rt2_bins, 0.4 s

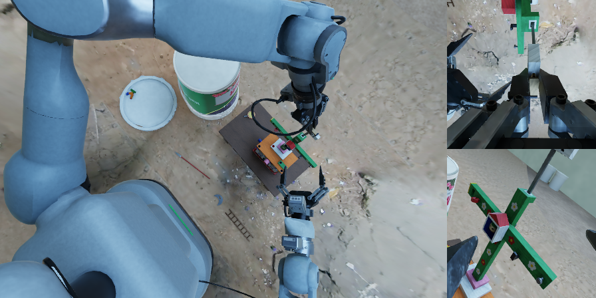R 489 -114 506, 74 64 -19, 63 -58 52, 100. L 547 -44 588, 2 -50 -87, 100 3 1, 9. Camera 274 3 1205, 9 11 -99, 77 -64 0

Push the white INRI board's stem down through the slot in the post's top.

0 128 128 128 128 128 128 0 128 128 121 128 128 128 255
